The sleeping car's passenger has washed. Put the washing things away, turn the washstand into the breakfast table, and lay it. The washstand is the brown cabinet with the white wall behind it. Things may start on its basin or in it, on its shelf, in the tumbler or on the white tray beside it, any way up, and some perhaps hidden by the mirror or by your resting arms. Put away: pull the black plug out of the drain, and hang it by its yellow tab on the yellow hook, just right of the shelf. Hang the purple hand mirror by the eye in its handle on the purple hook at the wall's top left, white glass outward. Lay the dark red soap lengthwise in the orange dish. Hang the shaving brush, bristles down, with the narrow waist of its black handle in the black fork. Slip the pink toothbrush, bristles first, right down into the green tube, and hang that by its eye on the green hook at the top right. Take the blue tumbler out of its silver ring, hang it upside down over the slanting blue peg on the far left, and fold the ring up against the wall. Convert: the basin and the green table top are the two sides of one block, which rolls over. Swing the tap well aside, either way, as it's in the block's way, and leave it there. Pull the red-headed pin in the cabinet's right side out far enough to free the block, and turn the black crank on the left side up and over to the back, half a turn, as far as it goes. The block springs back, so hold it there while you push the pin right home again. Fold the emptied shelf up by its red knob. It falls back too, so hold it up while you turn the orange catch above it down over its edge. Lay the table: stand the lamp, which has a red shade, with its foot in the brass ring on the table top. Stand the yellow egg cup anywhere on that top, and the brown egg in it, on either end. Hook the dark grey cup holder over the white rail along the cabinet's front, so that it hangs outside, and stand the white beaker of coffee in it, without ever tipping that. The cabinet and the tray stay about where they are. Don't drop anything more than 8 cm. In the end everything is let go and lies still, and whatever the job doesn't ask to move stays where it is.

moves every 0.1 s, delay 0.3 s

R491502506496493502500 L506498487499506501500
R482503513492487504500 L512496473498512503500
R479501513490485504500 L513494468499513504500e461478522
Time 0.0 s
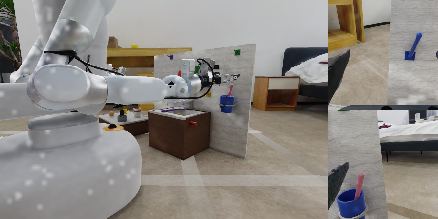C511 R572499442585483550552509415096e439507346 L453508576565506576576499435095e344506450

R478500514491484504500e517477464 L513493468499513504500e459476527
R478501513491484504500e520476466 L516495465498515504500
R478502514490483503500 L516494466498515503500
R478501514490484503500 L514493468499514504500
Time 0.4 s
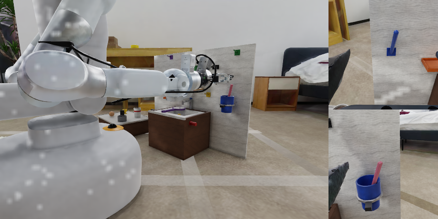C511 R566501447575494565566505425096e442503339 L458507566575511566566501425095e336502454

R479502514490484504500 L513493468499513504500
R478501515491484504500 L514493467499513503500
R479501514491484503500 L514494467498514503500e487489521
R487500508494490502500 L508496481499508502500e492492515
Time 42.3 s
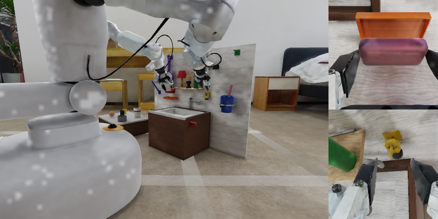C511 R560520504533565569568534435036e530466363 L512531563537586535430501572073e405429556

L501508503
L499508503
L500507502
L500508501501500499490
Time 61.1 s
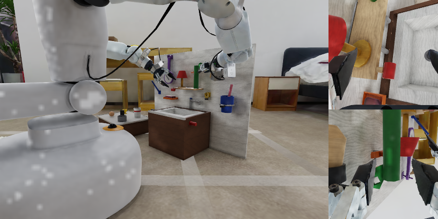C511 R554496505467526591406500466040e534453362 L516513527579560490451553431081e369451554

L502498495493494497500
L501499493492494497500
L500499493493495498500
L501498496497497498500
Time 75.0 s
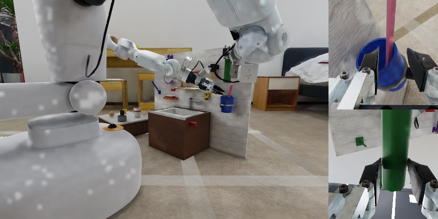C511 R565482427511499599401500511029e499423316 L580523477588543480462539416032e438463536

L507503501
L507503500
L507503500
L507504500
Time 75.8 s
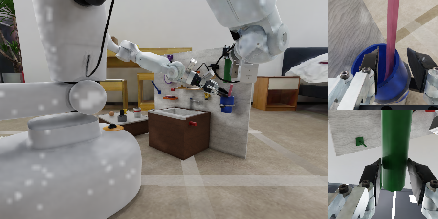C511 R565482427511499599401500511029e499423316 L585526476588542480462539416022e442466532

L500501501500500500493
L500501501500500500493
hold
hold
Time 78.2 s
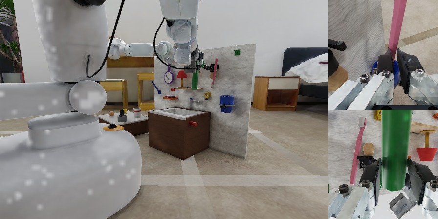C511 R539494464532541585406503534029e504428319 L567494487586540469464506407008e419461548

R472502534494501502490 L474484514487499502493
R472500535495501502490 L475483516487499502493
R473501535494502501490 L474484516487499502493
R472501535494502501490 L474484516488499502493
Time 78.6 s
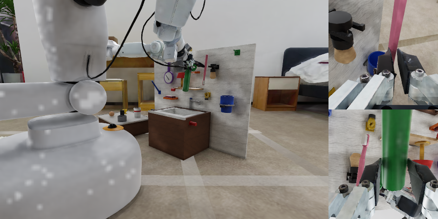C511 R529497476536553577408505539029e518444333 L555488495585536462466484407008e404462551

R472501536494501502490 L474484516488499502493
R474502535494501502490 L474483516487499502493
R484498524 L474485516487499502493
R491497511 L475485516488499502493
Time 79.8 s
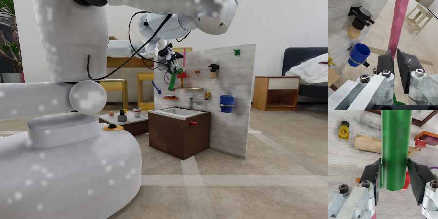C511 R516499494538564567410508544029e534461368 L531475511585524453473444422008e376458553

Re505488502 L493494502497501500493
L494496502497500500493e495491501
L494495503497500501493e494490502
L494495503498500501494
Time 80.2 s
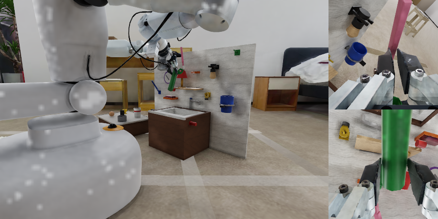C511 R517499493538564567410508544029e534459368 L527473513585522452473439425008e372457553

L495495502498500500494
L497496500
Re503493502 L499498498
Re502494502 L499498498
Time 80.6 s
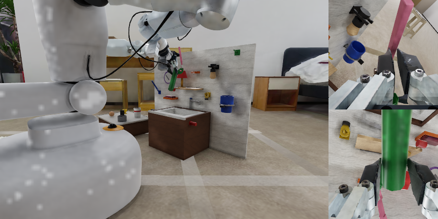C511 R517499493538564567410508544029e535458368 L526472515585521452474436427007e371455553

L499498498
L500498498
L500498498
L500498498
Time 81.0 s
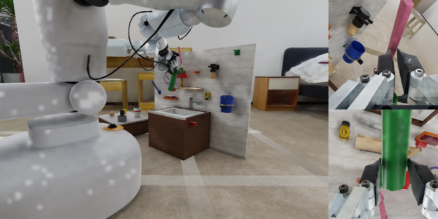C511 R517499493538564567410508544029e535457368 L525472515585521451474436428007e370454553

L500498498
hold
hold
hold
L497500501
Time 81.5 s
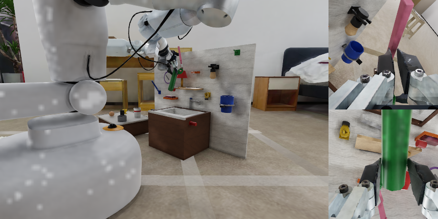C511 R517499493538564567410508544029e535457368 L525471515585521451474436428007e369454553

L494500501
L494500502
L494501501
L493501501
L493501501
L494500501
L493500501
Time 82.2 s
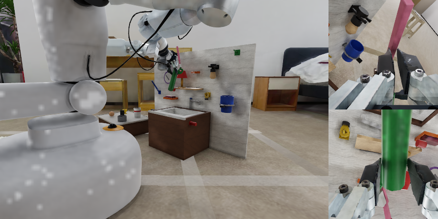C511 R517499493538564567410508544029e535457368 L522471515585521451474436428007e367453553

L494500501
L494502500e495493500
L493503499e494492500
L495503499
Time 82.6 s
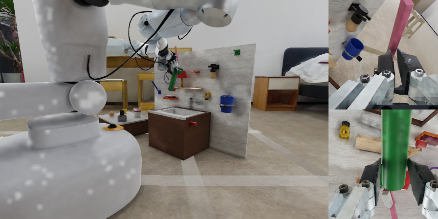C511 R517499493538564567410508544029e535457368 L520471515585521451474436428007e365452553

L497504498
L498504496
L498506496
L498507496
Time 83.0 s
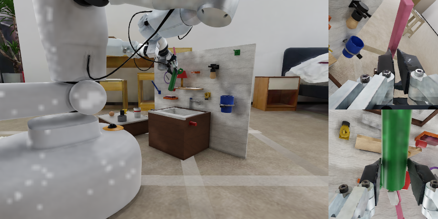C511 R517499493538564567410508544029e535457368 L518472515585521451474436428007e363451552

L498507497
L498507497
L498507497
L498508496
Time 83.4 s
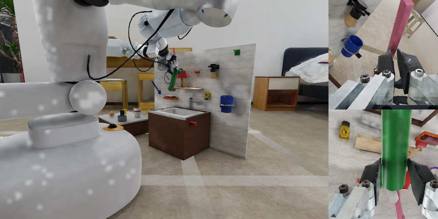C511 R517499493538564567410508544029e535457368 L517474513585520451474436428007e363451552

L498508496
L498507497
L498506498
L498507499
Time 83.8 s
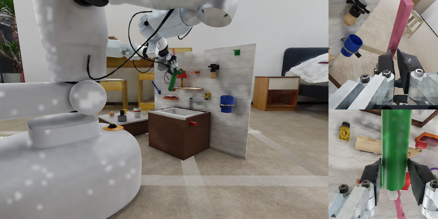C511 R517499493538564567410508544029e535457368 L517475512585520451473436428007e362451552

L498507498
L500500500500500500494
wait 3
R501501500501498496490
R503503499502495493490
R503506498502493491490 L499503499
R504506497502492489490 L499504499
R502507497500494493490 L499503499
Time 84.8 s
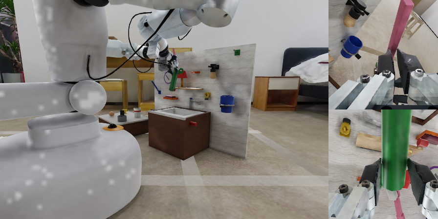C511 R517499494539561569410511542029e535457367 L517474513585519452473436428007e362451552

R503512494499494493490
R506509497501493490490
R505513494499496494490
R502512494
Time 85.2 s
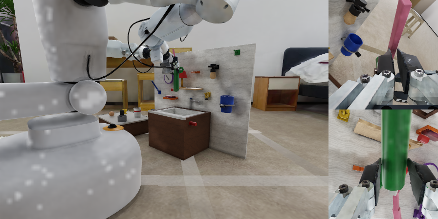C511 R519497495540550577408524532029e533455361 L517475512585520451474436428007e362451552

R501508496
R501507497
R501506497
R500506497
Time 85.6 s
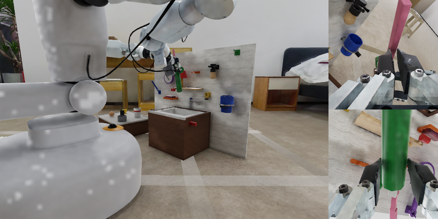C511 R520499495540547579409530528029e532454358 L517475512585520451474436428007e362451552

R500505497
R500503498
hold
hold
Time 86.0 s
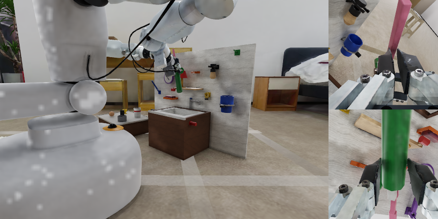C511 R520500494540548578409529528029e532454357 L517475512585520451474436428007e362451552

hold
R500498500497500499490
R500495501495500499490
R498488506
R497487508
R497491506
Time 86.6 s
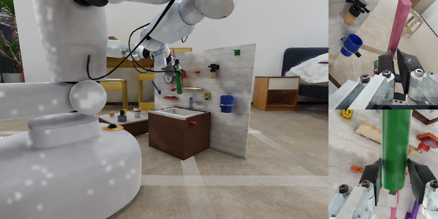C511 R521502493540552575409531527029e533454358 L517475512585520451474436428007e362451552

R497491506e505491508
R498491506e506489509
R497492506
R497493506
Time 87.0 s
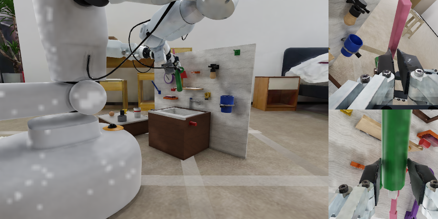C511 R520499495540552575409531527029e534453361 L517475512585520451474436428007e362451552

R497493506
R499492506
R500492506e504490508
R499492506e505488509
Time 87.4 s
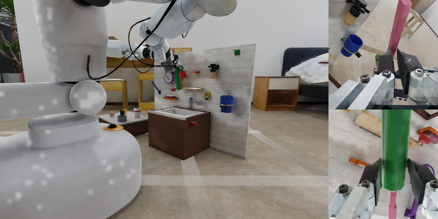C511 R520496496540552575409531527029e535450364 L517475512585520451474436428007e362451552

R499492506
R498492506
R499492506
R499492506
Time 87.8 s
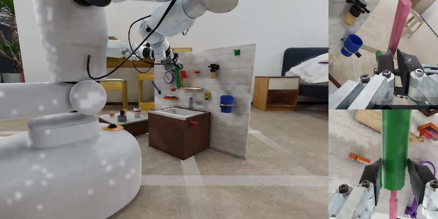C511 R520494498540552575409531527029e537448366 L517475512585520451474436428007e362451552

R499492506e504490508
R498492506e504488509
R499492506
R499493506
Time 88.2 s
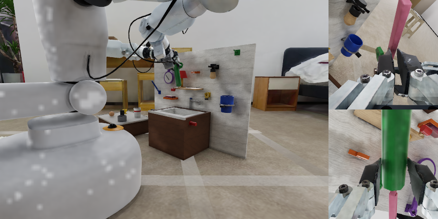C511 R519492499540552575409531527029e537447368 L517475512585520451474436428007e362451552

R499493506
R499492506
R499492506e503489507
R499492506e503487508
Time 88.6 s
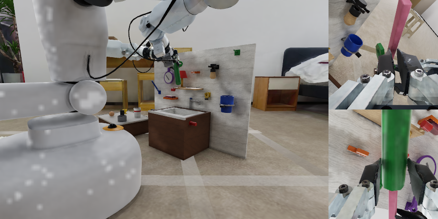C511 R519490501540552575409531527029e538444371 L517475512585520451474436428007e362451552

R499492505
R498493505
R498493506
R499492506
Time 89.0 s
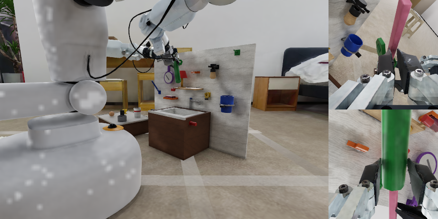C511 R519488503540552575409531527029e539442373 L517475512585520451474436428007e362451552

R499494504e501491504
R499496502e501492503
R499498502
R499499501
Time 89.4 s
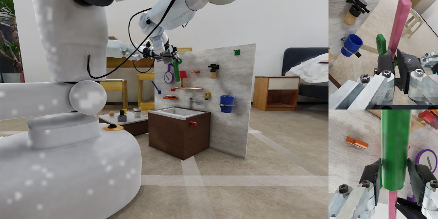C511 R519486504540552576409531527029e540440375 L517475512585520451474436428007e362451552

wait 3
L500500500500500500514
L500500500500500500514
L500500500500500500512
L500500500500500500505
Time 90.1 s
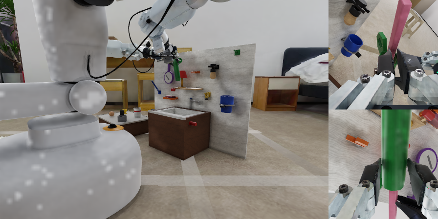C511 R519486504540552576409531527029e540439375 L517475512585520451474436428008e362451552

hold
hold
hold
L490498506
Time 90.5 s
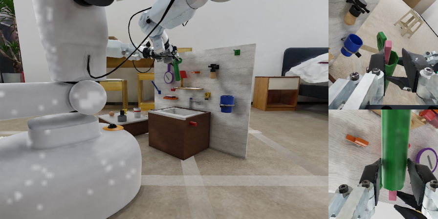C511 R519486504540552576409531527029e540439375 L517475512585520451474436428020e362451552

L479496513
R513498495502504497490 L474495518
R526497490504509495490 L474495517
R532500486504511495490 L485497510
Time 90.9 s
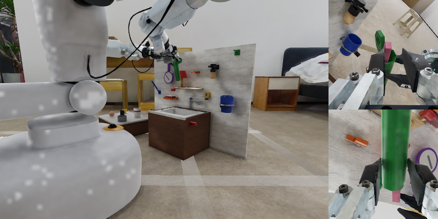C511 R519486504540552576409531527029e540439375 L514474513585519451473436428020e360450551

R532501486503511495490 L495500504
R533501485503511494490
R534500485504511494490
R534502484503512495490
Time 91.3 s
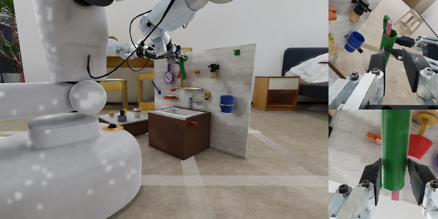C511 R528483501552544574415536539029e539440374 L507473518585520451474436428020e352446549

R534501485503512494490
R533500486504511494490
R532501486504511495490
R533501486504512494490
